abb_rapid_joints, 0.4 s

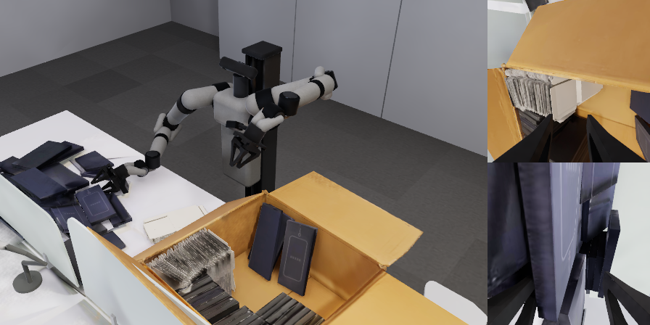R joints -2 49 -26 -130 -57 54 -18, 587 -260 43, 93 -25 -27, 26 -8 96, 55. L joints -55 125 -24 -118 35 -16 -61, 433 369 377, 57 -16 -81, -80 11 -59, 29. Torso joints 437. Base. Camera 1350 1277 1263, -60 -57 -56, -69 72 0
T_ROB_R: MoveAbsJ [-2.0,49.3,-26.2,-129.8,-56.9,54.4,-18.4], vmax, fine, tool0;
T_ROB_R: g_MoveTo 54.6;
T_ROB_L: MoveAbsJ [-54.6,124.5,-24.0,-118.5,34.7,-16.3,-60.8], vmax, fine, tool0;
T_ROB_L: g_MoveTo 29.2;
Set_torso [437.4];
Set_base [0.0,0.0,0.0];

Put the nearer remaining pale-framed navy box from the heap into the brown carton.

T_ROB_R: MoveAbsJ [-2.0,49.2,-26.6,-129.8,-55.8,54.6,-16.2], vmax, fine, tool0;
T_ROB_R: g_MoveTo 40.7;
T_ROB_L: g_MoveTo 30.1;
